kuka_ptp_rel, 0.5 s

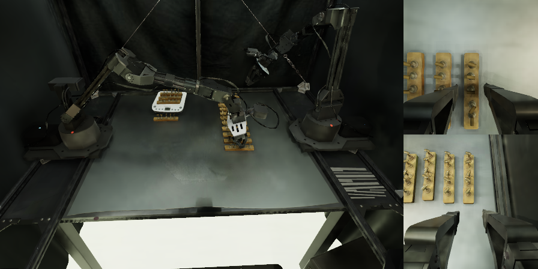R joints -77 12 22 48 54 -103, 363 -251 89, 2 64 -77, 100 -3 0, 27. L joints -6 47 -32 2 56 -3, -46 -148 31, -1 -35 -94, -100 2 0, 32. Camera -696 24 588, 79 -3 -62, -4 -100 -1

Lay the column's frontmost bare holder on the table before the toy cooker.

R: GRIP(26.8)
L: PTP_REL {A1 0.09, A2 -0.06, A3 0.05, A4 -0.19, A5 -0.10, A6 0.02}
L: GRIP(32.9)
